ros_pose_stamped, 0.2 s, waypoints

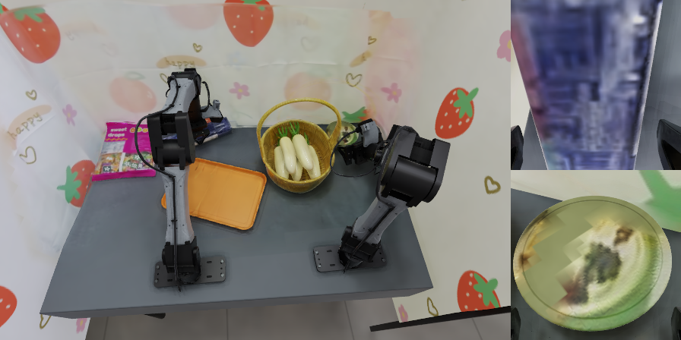R 369 -327 51, 78 29 -55, 34 -94 -2, 97. L 488 220 42, 5 10 -99, -94 -34 -8, 88. Camera -200 43 841, 53 -3 -85, -9 -100 -2
right_pose: {position: {x: 0.3689, y: -0.3275, z: 0.0509}, orientation: {x: -0.867, y: -0.148, z: -0.467, w: 0.089}}
right_gripper: {position: 0.0967}
left_pose: {position: {x: 0.4884, y: 0.2200, z: 0.0419}, orientation: {x: -0.819, y: 0.571, z: 0.006, w: 0.054}}
left_gripper: {position: 0.0878}

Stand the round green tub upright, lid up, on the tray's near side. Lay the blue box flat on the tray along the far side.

right_pose: {position: {x: 0.3830, y: -0.3258, z: 0.0302}, orientation: {x: -0.855, y: -0.145, z: -0.491, w: 0.084}}
right_gripper: {position: 0.0980}
left_pose: {position: {x: 0.5001, y: 0.2216, z: 0.0205}, orientation: {x: -0.814, y: 0.581, z: -0.012, w: 0.011}}
left_gripper: {position: 0.0883}
